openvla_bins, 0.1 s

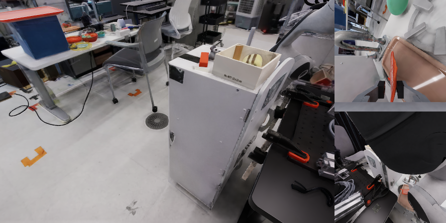R 472 -70 887, -70 61 37, 69 47 54, 19. Camera 239, -1 -76 -65

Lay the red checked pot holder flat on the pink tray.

128 128 129 128 128 128 69
